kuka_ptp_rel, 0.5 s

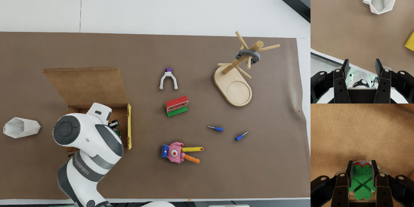R joints 64 47 -19 -67 14 111 22, 455 195 30, 0 -1 -100, 41 -91 0, 31. L joints 15 -43 4 -142 2 100 -4, 304 540 244, 0 0 -100, 42 -91 0, 55. Camera 462 0 751, 15 -2 -99, 1 -100 2

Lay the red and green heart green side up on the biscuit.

R: PTP_REL {A1 -0.02, A2 -0.04, A3 0.05, A4 -0.16, A5 -0.04, A6 0.09, A7 -0.01}
R: GRIP(0.4)
L: GRIP(55.1)
